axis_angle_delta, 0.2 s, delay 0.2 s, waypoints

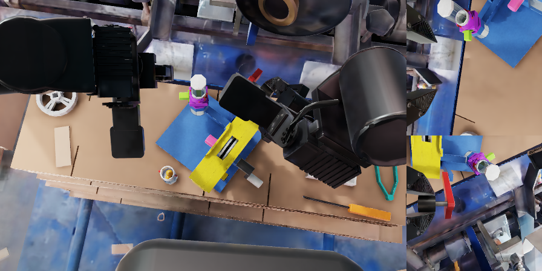R 402 -58 156, 59 17 -79, 76 -42 49, 26. L 411 183 137, 36 7 -93, -18 98 0, 69. Camera 148 24 773, 25 4 -97, 16 -99 0

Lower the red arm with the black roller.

right position: -5.1 2.8 -0.6; rotation: 0.51 0.84 0.16 3.4; gripper: 2.0
left position: 0.0 0.0 0.0; rotation: 0.34 0.41 0.85 0.2; gripper: 6.9
